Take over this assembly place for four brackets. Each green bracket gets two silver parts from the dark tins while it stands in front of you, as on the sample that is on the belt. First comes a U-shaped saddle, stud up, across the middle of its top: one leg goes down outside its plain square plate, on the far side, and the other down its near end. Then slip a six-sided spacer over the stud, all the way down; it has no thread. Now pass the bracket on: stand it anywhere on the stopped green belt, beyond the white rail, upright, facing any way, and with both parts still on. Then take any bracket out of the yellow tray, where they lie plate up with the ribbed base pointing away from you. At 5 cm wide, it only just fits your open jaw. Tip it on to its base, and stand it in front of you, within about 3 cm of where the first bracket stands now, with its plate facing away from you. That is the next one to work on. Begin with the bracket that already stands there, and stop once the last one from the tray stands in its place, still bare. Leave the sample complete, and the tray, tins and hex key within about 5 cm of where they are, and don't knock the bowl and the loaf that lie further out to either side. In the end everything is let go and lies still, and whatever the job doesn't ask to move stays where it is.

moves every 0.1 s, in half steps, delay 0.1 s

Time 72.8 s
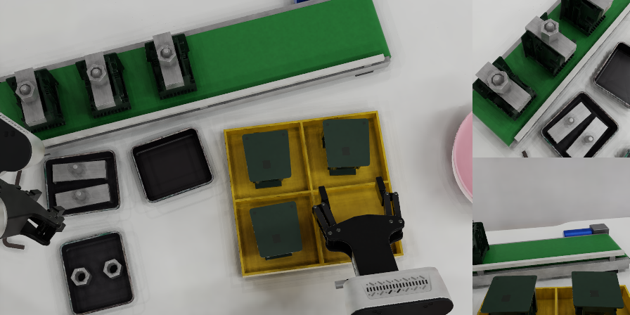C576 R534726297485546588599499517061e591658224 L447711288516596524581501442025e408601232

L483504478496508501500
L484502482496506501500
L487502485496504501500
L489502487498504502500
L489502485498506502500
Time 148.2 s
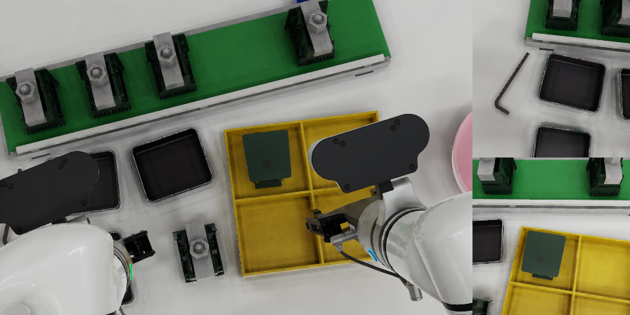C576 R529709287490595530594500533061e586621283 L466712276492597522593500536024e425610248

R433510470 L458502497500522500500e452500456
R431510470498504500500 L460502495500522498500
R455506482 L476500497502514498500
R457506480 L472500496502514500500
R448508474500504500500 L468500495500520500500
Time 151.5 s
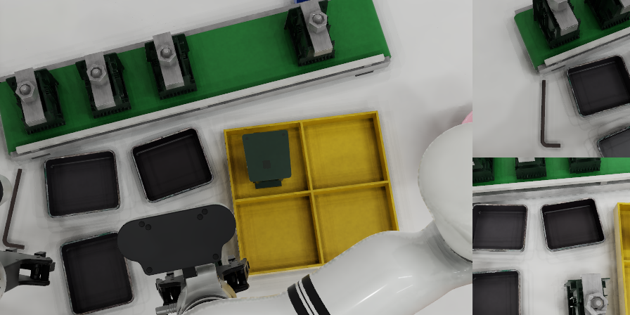C576 R491716272493594532597500523061e541624272 L444712274503597524599500487024e405603226

R494542527512500503500e491508488
R492538525510498502500
R494538517506498501500
R499536514504500501500
R498526508
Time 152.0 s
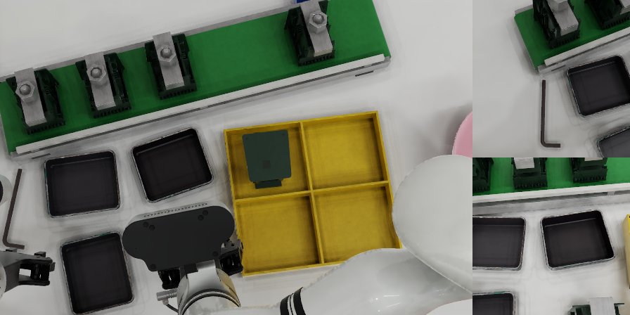C576 R489726278490591540597500523061e539627268 L444712274503597524599500488024e405603226

R499518504
R498508502502500500492
R500504498500500500492
R499502496500498500484e502504498
R500500498500498500484
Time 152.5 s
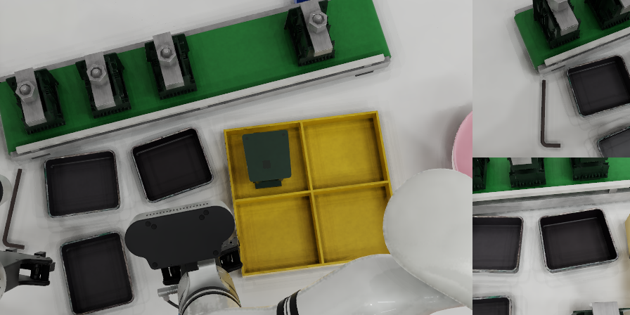C576 R489729280490591541597500523053e539628267 L444712274503597524599500488024e405603226

R499500496500500500484
R499500496498500500484
R498500500500500500492
R500500500500500500492
R500494500500500500492
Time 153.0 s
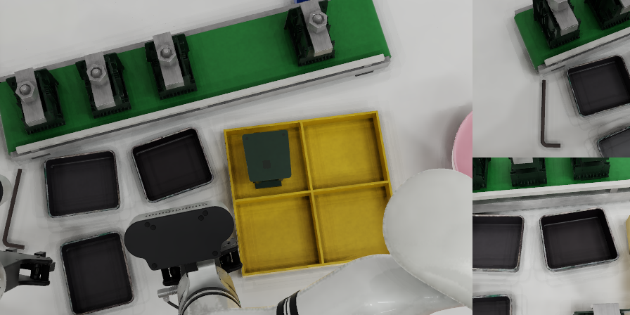C576 R489729279490591541597500523050e539628267 L444712274503597524599500488024e405603226

R500486500
R501464504e511492515
R503446507e514482522
R504436509
R506432512
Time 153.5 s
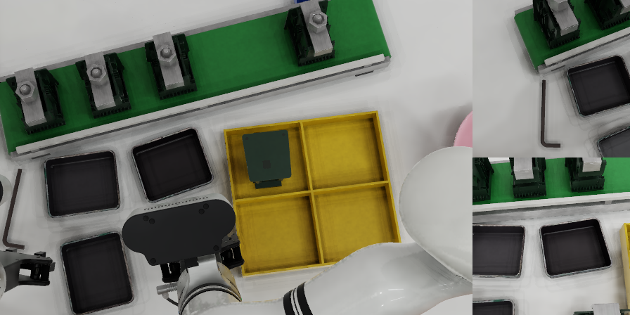C576 R490721280491591541597500523050e540625270 L444712274503597524599500488024e405603226

R504446511
R502462509
R502482502
R500492502
hold
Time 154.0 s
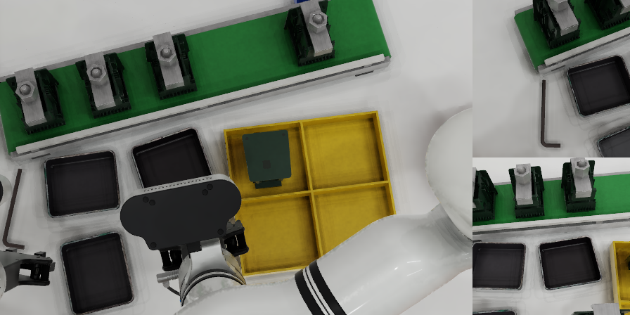C576 R491712282490591541597500523050e542620274 L444712274503597524599500488024e405603226

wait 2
R502494517500500500505
R505492534
R508488555502500500500
R512488566
R512488573502500502500
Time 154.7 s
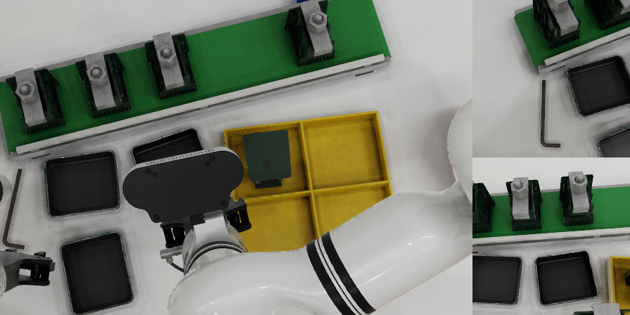C576 R492710289490590541597499525050e545618277 L444712274503597524599500488024e405603226

R517492571
R523496571502502500500
R527498572
R518500547
R518502547502502500500
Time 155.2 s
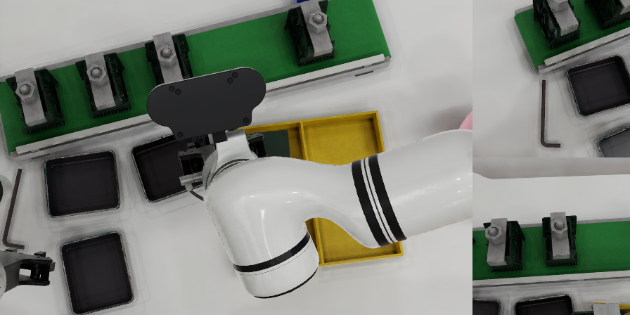C576 R496708306489590543597500525050e554614282 L444712274503597524599500488024e405603226

R522504556
R532500575502500500500
R521500550
R518504547
R516508557502500502500
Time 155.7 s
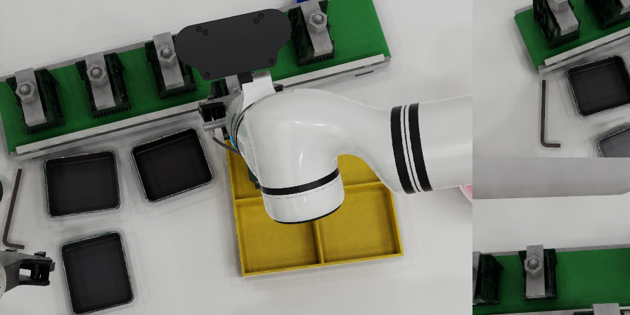C576 R500708319488589544596500526050e560613285 L444712274503597524599500488024e405603226

R524506577
R516506547
R505518542
R493532550500498500500
R496532554
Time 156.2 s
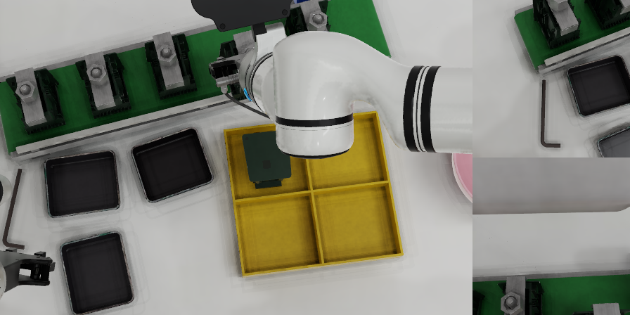C576 R503711333488589545596500527050e561615285 L444712274503597524599500488024e405603226

R496536536
R492544525
R493540513
R499530506
R499518504
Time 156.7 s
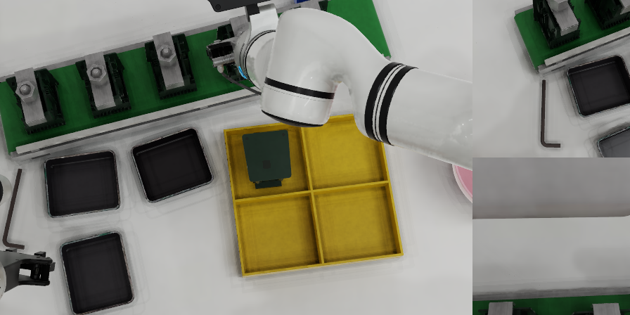C576 R502720340488588545596499527050e555621280 L444712274503597524599500488024e405603226

R500512502
R500504502502502502514
R498502500502500500512
R500502498500498500509
hold
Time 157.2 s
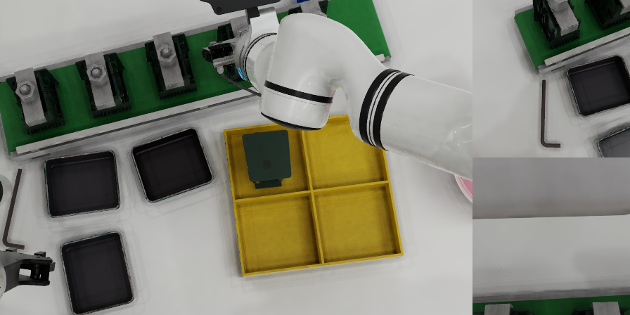C576 R502722341487588545596500527060e554622279 L444712274503597524599500488024e405603226

hold
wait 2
R501488494
R503476488
R510452476
R512436464
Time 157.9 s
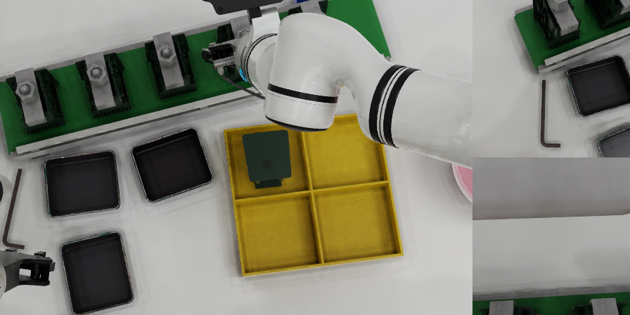C576 R502718339487588545597501526061e557620281 L444712274503597524599500488024e405603226

R519446453508492500500
R523460444516488502500
R522482450510490500500e551512503
R524496450514488503500e553536494
R529504445519488506500
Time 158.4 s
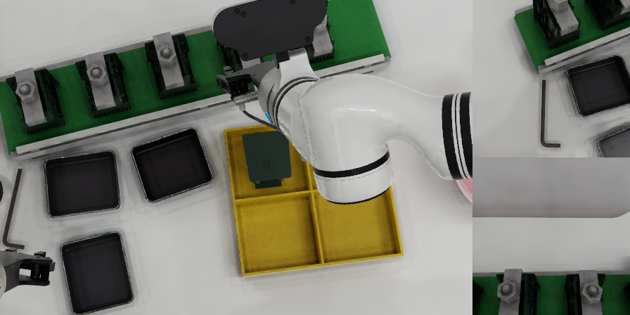C576 R507708328483584552595500531061e570616285 L444712274503597524599500488024e405603226

R534514432520486504500
R535514438521486507500e566572462
R537518437521484509500e578586444
R537520439517488508500
R534522440518490510500
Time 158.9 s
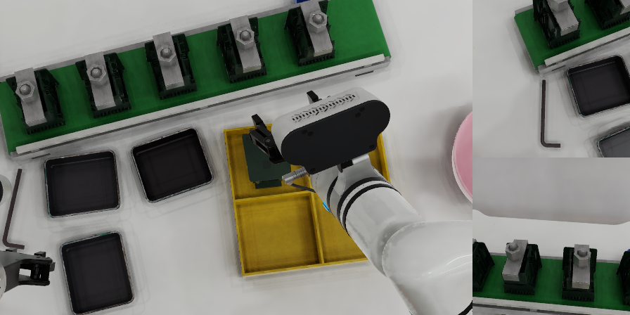C576 R515710314471571564591500542061e586632276 L444712274503597524599500488024e405603226

R533524438522488511500e571570412
R534528442517490508500e577568394
R523538446516496510500
R510544447522500511500
R505544450517500508500e510552375
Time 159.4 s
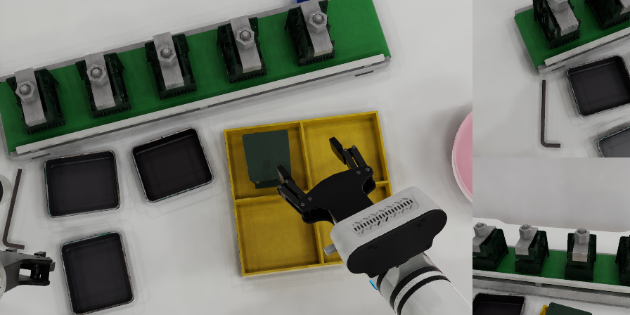C576 R521716301459554574588500548061e600647254 L444712274503597524599500488024e405603226

R490538465509504504500
R477530483508508502500
R469524483508508502500e453530438
R478520487506506501500e461522438
R486518489502506502500
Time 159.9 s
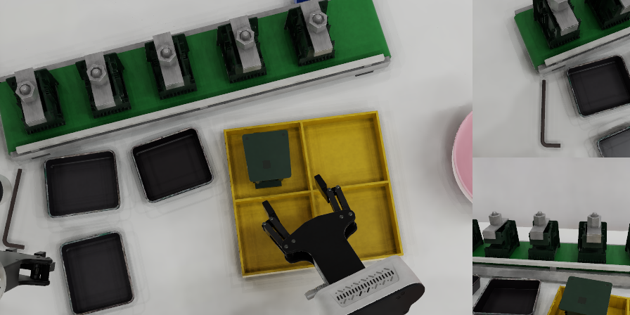C576 R516724294460545580589500545061e595657234 L444712274503597524599500488024e405603226

R493510494
R489506495502504500500
R488506497e475508457
R484506496502504500500e474506451
R492508498500506500500
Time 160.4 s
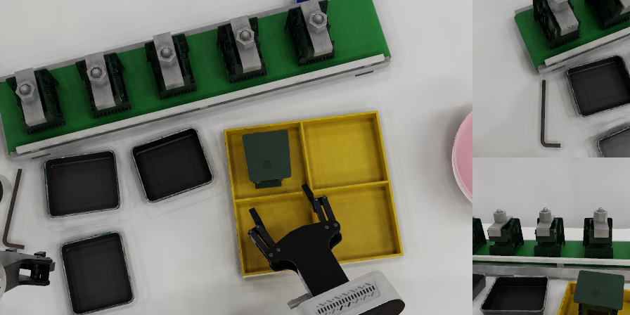C576 R513726292462544582591500542061e589659226 L444712274503597524599500488024e405603226

R488506497500506500500
R490504498
R496502501e488500479
Re496500481
hold
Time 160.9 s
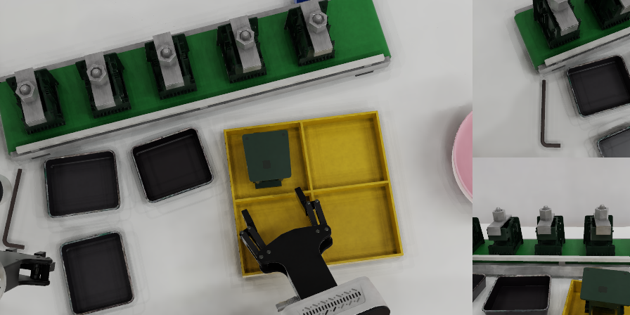C576 R511727292465544583592500539061e584660221 L444712274503597524599500488024e405603226

hold
hold
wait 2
R498502508
R498506516498502498500
R497510532496504499500
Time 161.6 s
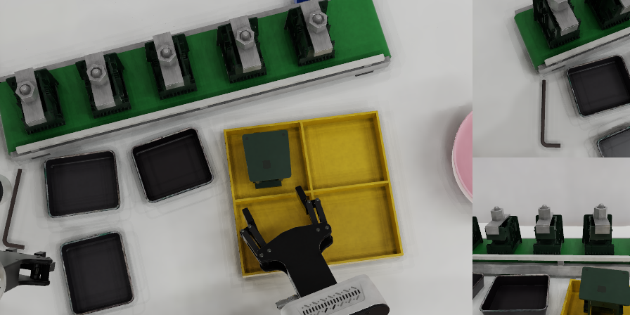C576 R511727293465544583592500539061e584660221 L444712274503597524599500488024e405603226

R494512544496504499500
R496510546496504499500
R495508542498506500500
R498506536e483498564
R497500532500502498500
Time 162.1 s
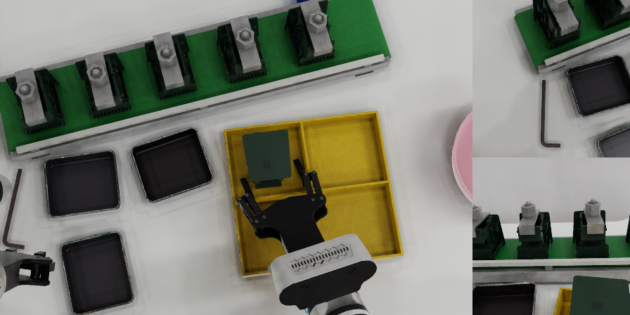C576 R511730303469547583594500535061e580660229 L444712274503597524599500488024e405603226

R501500521
R503498513
R501500506500500500494
R503500505500502500494
R502500502500502500488
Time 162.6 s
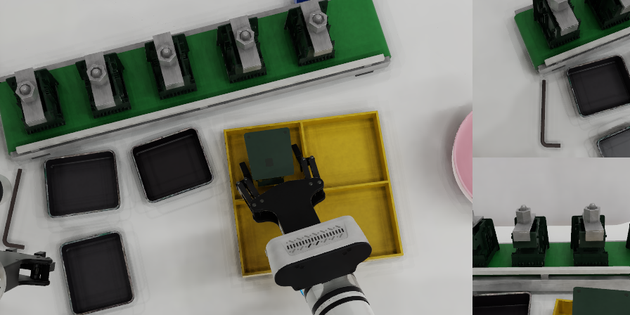C576 R511730306470547583594500534058e579660234 L444712274503597524599500488024e405603226

R502500500500500500488
R500500500500500500488
R502500500500500500494
R502500500500500500494
R500492498502498500494
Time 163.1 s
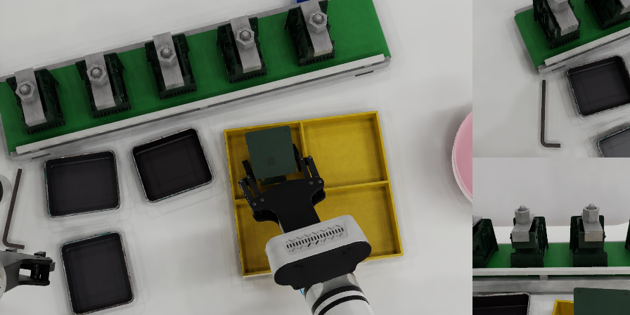C576 R511730307471547583594500533053e579659234 L444712274503597524599500488024e405603226

R500484498503496503504
R500466498505490503500
R500454498510484502500
R501462496507486504500e544494487
R501474496505490503500e533496481
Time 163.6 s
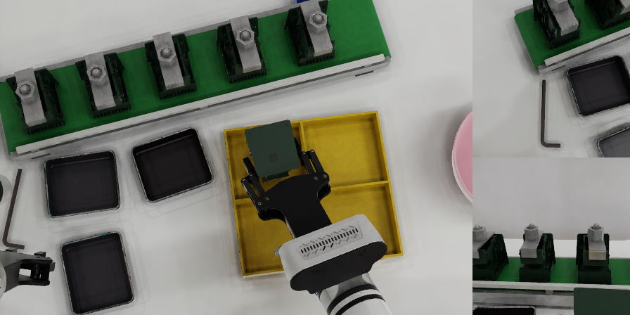C576 R510723306463542583591500541053e585659236 L444712274503597524599500488024e405603226

R504488499
R502496500
hold
hold
R499494506497496497506
R497492512491492494500
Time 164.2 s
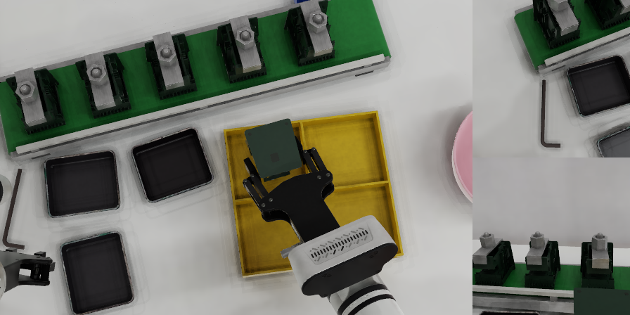C576 R511721306460541582590500544053e589658235 L444712274503597524599500488024e405603226

R494482525481490492500
R489476532474486488500
R475468521470490489500
R465470502468494487500
R451476472467500484500
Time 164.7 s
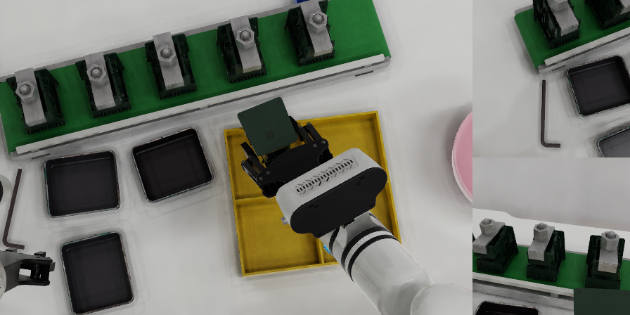C576 R509718310460562567585499552054e593654246 L444712274503597524599500488024e405603226

R448478457469506483500
R459486464479504491500
R461488464481506492500
R463494455476512486500
R455490455479508491500e419478531
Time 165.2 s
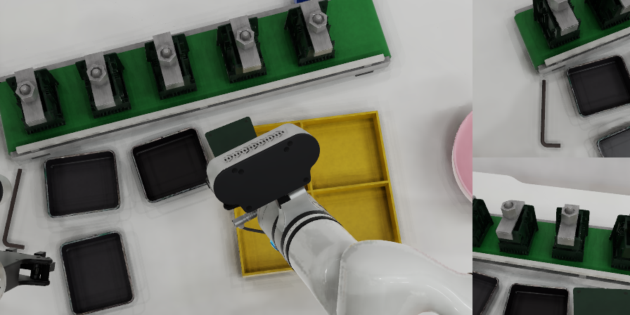C576 R499715301472580553588500547053e577651257 L444712274503597524599500488024e405603226

R465498453478508489500e423470534
R466502449475510484500
R467500456480508489500
R473510455477510491500
R477518448472514488500
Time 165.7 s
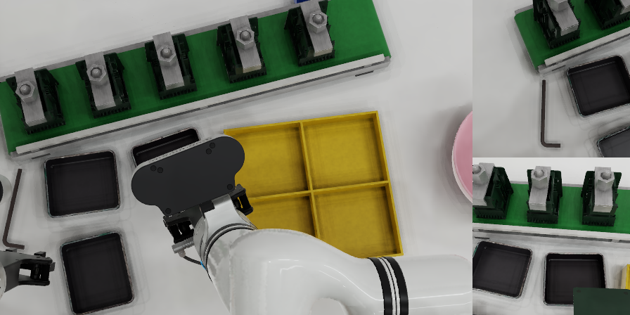C576 R490716289484592536592500539053e557645262 L444712274503597524599500488024e405603226

R479510465481508492500
R493512470481508492500e463462516
R503524458472514489500e464462512
R511528461470514489500
R519532469469516491500
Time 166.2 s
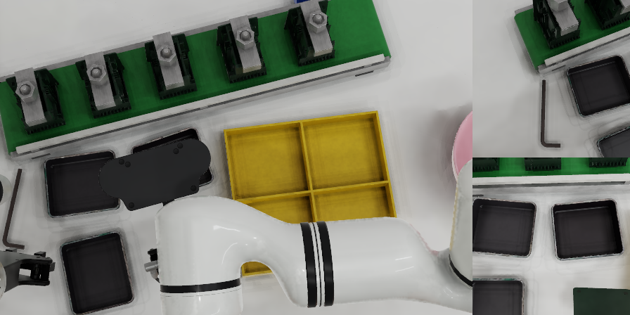C576 R488721277495599515596500529053e546635267 L444712274503597524599500488024e405603226

R516536477479512493500
R507536487488506497500
R502528500
R499522512
R496516518
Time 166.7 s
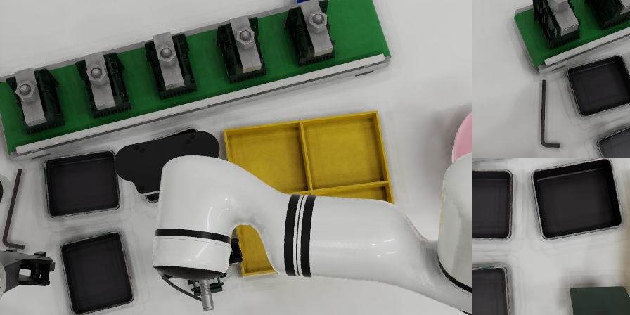C576 R491728274499600502597500523051e543633267 L444712274503597524599500488024e405603226

R496512520500500498506
R496508516
R499504514
R499502512502500500514
R500502508502500500512
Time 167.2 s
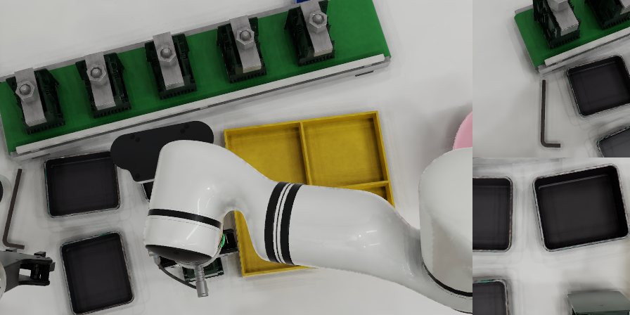C576 R490731277500600501597500522051e540629267 L444712274503597524599500488024e405603226

R501500504502500500509
hold
hold
hold
hold
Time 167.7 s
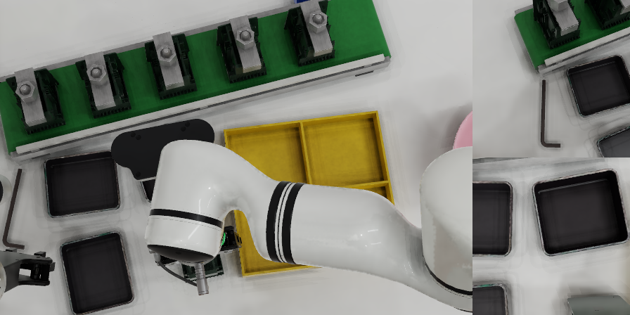C576 R490731278499600502597500522061e541629268 L444712274503597524599500488024e405603226

R502486498
R501472494
R511448496506498501500
R521432497510498502500
R544444506510494502500e552464553
R559464513510492502500e561466549
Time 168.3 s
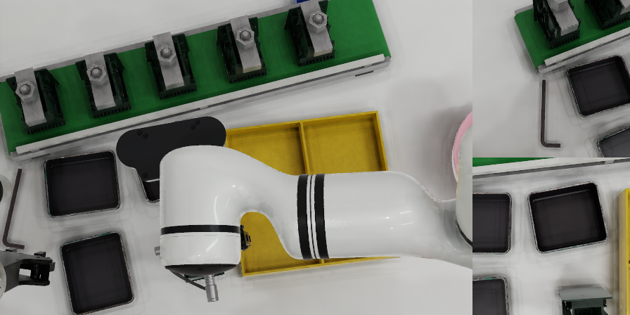C576 R493720278498600506598500522061e547626274 L444712274503597524599500488024e405603226

R565476519512492501500
R563480519512492503500
R567482519510492502500
R571484522510494502500
R546490513508496502500
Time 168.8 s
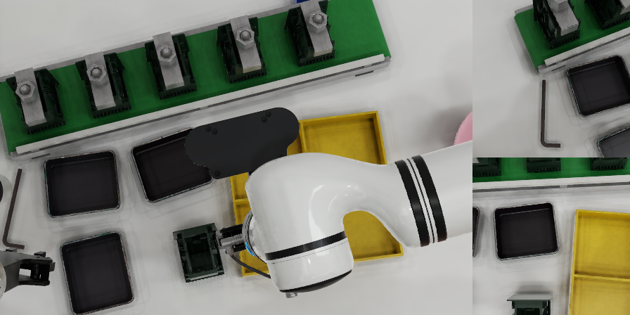C576 R509714283496599516596500528061e563621283 L444712274503597524599500488024e405603226

R548490513508496502500
R558486515507494504500
R571484520509494504500
R548488513505496503500
R543490510506498501500
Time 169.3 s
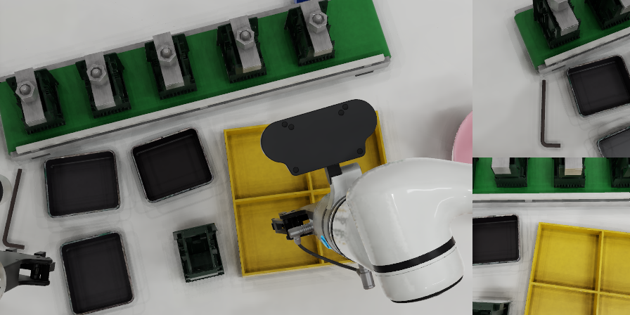C576 R523711287492597523595500532061e579618285 L444712274503597524599500488024e405603226

R542488514507496504500
R546490513506496501500
R537492508506498501500
R527494506
R520496502502498502500
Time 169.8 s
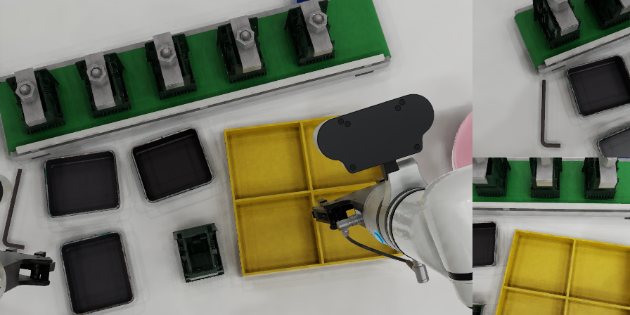C576 R533708291490595528594499534061e590616284 L444712274503597524599500488024e405603226

R515496505
R514496501502498500500
R514496503
R514498501502498500500
R516498504e525504489
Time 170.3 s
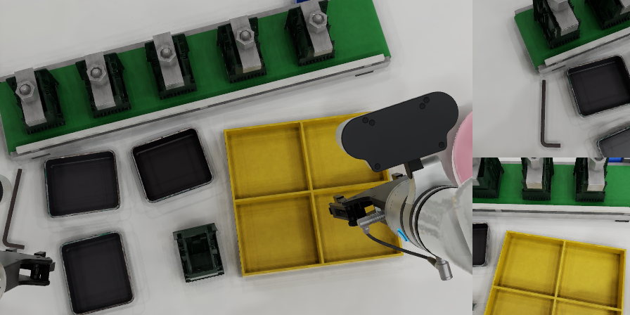C576 R537707292489595530593499535061e595614283 L444712274503597524599500488024e405603226

R514498501502500502500e523506489
R505496503
hold
hold
hold
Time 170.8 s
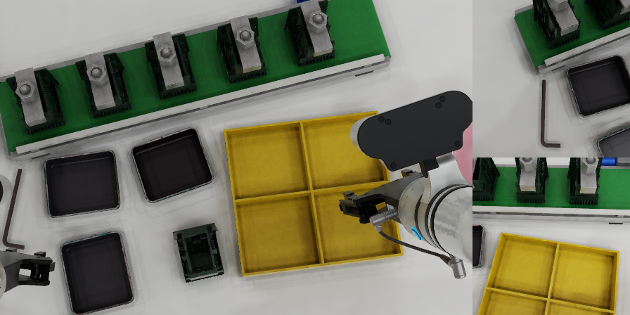C576 R539707293488594531593500536061e598614282 L444712274503597524599500488024e405603226

L500500500500500500538
L500500500500500500538
L500500500500500500527
L500500500500500500508
hold
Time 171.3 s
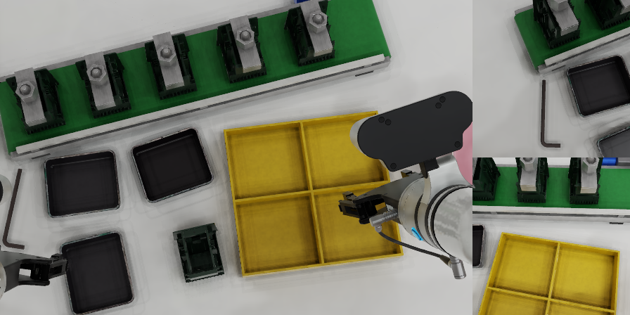C576 R539707292488594531593500536061e598614282 L444712274503597524599500488061e405603226

hold
hold
hold
hold
hold
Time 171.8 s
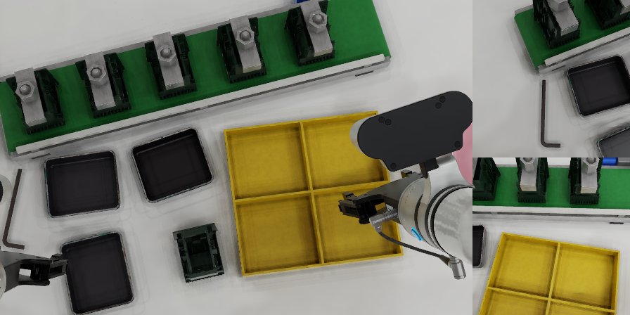C576 R539707292488594531593500536061e598614282 L444712274503597524599500488062e405603226

hold
hold
hold
hold
hold
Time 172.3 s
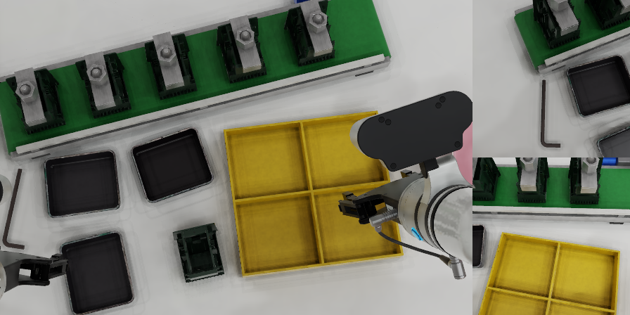C576 R539707292488594531593500536061e598614282 L444712274503597524599500488062e405603226

hold
hold
hold
hold
hold
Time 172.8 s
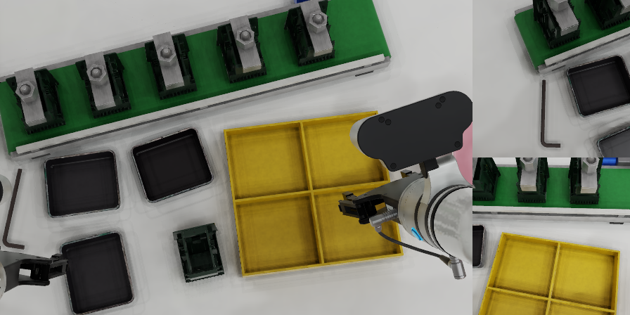C576 R539707292488594531593500536061e598614282 L444712274503597524599500488062e405603226

done
